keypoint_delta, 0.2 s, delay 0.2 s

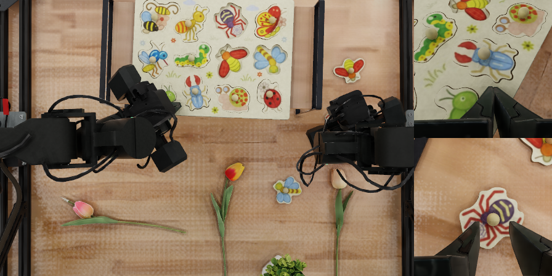R 285 839 53, -1 94 35, 92 -13 38, 25. L -69 707 66, 61 71 36, 51 -1 -86, 0. Camera 871, -1 100 1, 100 1 0

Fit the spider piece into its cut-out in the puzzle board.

R500517506520498509478504492 L500500500500500500500500500
